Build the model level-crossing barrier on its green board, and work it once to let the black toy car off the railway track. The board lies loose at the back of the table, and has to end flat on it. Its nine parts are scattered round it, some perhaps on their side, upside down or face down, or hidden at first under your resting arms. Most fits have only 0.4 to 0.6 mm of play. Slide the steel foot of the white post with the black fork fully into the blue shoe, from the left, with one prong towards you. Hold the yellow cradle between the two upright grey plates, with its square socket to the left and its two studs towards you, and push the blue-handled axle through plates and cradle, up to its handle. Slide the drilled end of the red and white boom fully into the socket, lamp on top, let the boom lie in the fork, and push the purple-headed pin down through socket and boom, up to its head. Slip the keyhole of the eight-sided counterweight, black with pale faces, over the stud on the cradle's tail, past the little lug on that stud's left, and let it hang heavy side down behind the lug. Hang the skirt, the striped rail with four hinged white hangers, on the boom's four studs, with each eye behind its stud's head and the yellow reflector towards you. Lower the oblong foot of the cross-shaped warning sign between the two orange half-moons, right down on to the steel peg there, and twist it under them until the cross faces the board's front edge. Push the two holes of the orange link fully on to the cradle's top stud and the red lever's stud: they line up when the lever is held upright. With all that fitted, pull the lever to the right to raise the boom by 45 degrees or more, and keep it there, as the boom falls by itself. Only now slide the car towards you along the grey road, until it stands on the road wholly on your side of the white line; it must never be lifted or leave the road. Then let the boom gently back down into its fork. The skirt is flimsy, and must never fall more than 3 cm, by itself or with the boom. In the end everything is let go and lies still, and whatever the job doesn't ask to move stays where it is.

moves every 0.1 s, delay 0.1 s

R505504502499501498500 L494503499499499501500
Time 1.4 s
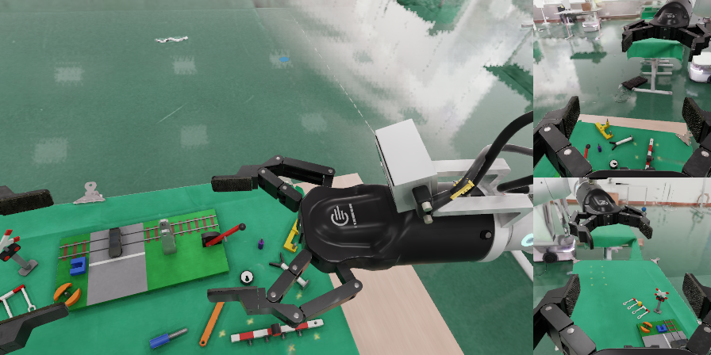C551 R491565283400508494493494600100e609567242 L468566282589514543543507410099e385561187

R510508504498502496500 L489506498497498503500
R520517509496504491500 L477512496495496506500
R528523512495506488500 L469516495494495508500
R540531518494509484500 L457523493491493511500
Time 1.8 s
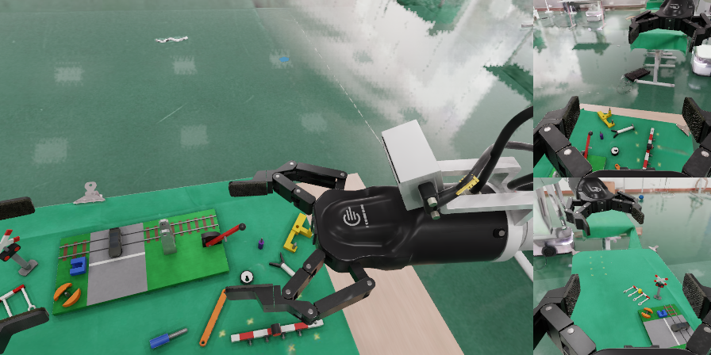C551 R496569286401516497497499600100e612563240 L462570281586521546546505411099e383557184

R548537520492511482500e524464487 L448527492488491513500e486462478
R555541523492513480500e523462486 L439530490487489515500e487458475
R559542526491514480500 L435530490487487515500
R559542526492515480500 L434532490488486514500
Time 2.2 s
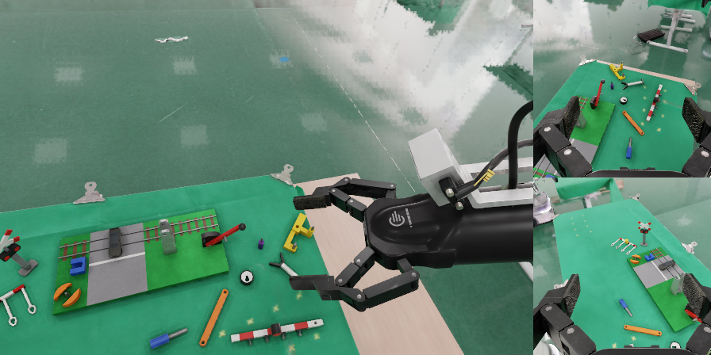C551 R516585294409540509514510598100e620551235 L441581277574544551557500418099e379544177

R559543525493515481500 L435533488488486514500
R557540524494515482500 L435532487488486514500
R554538522494515483500 L434530488489486514500
R544530518496512487500 L438529488490487513500
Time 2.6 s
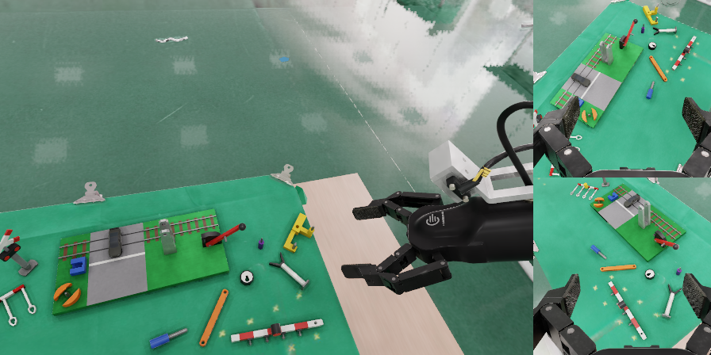C551 R536600302424561519535515592100e624544232 L418592273556563554570499429099e377536170

R536525515498509490500 L443527488491488512500
R525517511499506493500 L453522491493490510500
R517511507499504495500 L461518493494492508500
R507504504499502498500 L474512495496494505500
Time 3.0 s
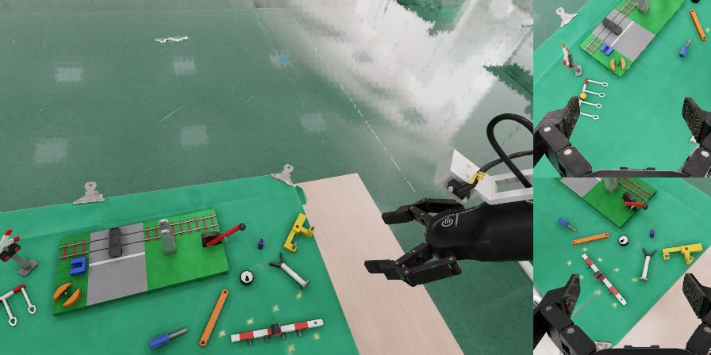C551 R551611308437573526550512586100e625542231 L396603269535577553581503442099e377532168

R502501501 L483508496498496503500e500494497
Re502495498 L491504498
Re502494498 L496500500
R500498502
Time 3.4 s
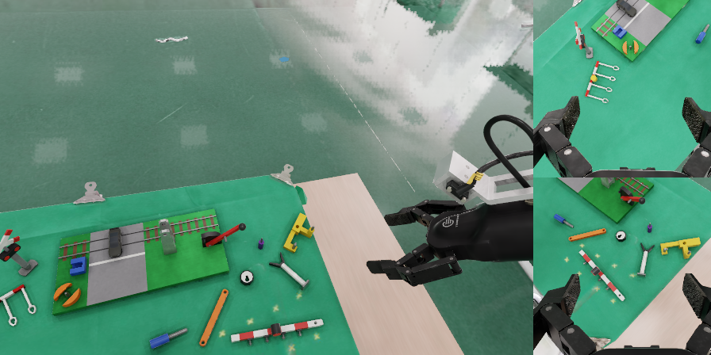C551 R553613308439575526551513585100e625541231 L388607267528581552585505447099e377531167

R500497502
hold
hold
hold
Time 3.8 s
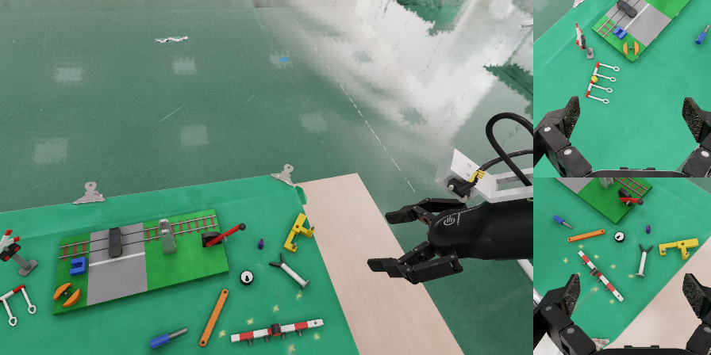C551 R553612309439575527552512585100e625540231 L388607267528581552585505447099e377531167

hold
hold
hold
hold
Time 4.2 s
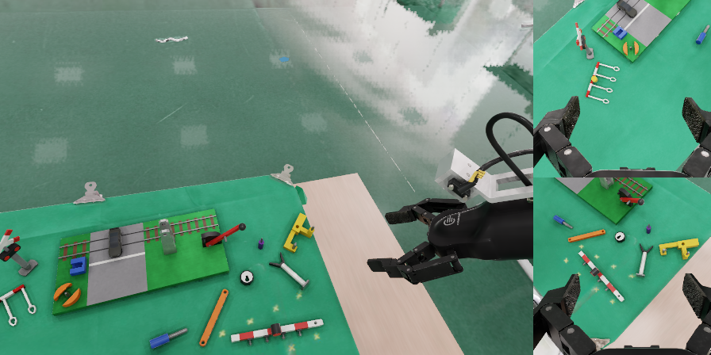C551 R553612309439575527552512585100e625540231 L388607267528581552585505447099e377531167

R498506501499500499460
R497512502498501498460
R494524504496501496460
R492533506495501495464
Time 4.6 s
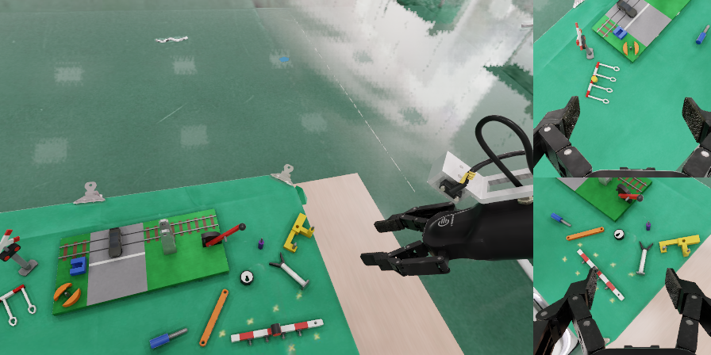C551 R553615309441576526553513584065e623542234 L388607267528581552585505447099e377531167

R488544508493501493476
R486551510492503492487
R484555511492503490500
R484556511492502489500
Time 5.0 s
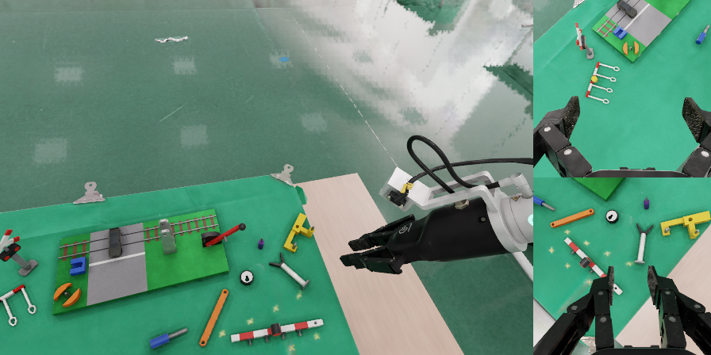C551 R550634313450585520558516580036e616548244 L388607267528581552585505447099e377531167

R483556511494502488500
R482556510495503487500
R483555509496503487500
R483554510497503487500
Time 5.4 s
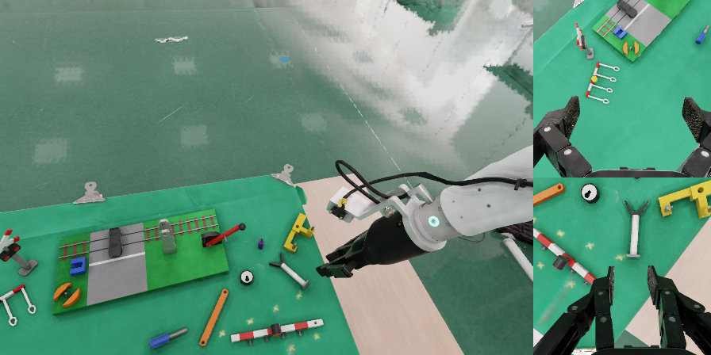C551 R545656317467593514565512575035e602556256 L388607267528581552585505447099e377531167

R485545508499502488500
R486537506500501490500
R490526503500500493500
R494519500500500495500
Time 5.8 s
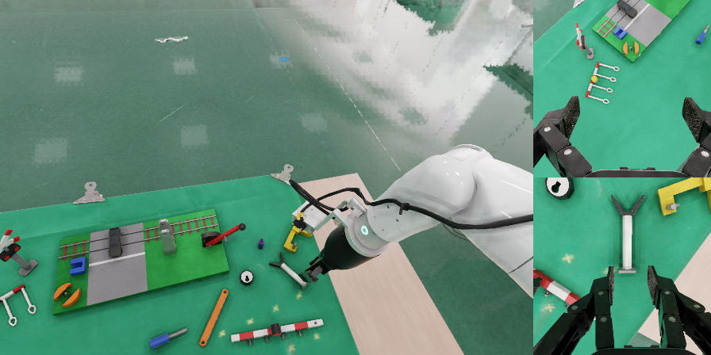C551 R541673320482598514569502572035e587562264 L388607267528581552585505447099e377531167

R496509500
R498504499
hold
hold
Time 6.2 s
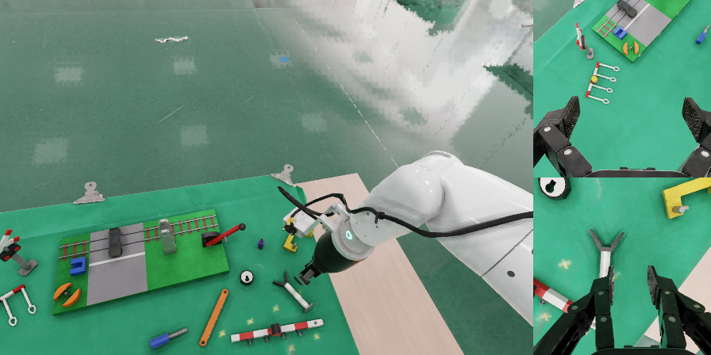C551 R539676320485598514569500572035e583564265 L388607267528581552585505447099e377531167

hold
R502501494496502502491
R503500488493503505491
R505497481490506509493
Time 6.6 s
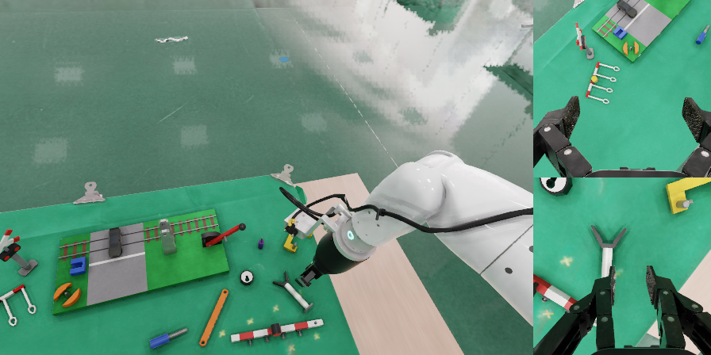C551 R540677319484598511570504571030e583564265 L388607267528581552585505447099e377531167

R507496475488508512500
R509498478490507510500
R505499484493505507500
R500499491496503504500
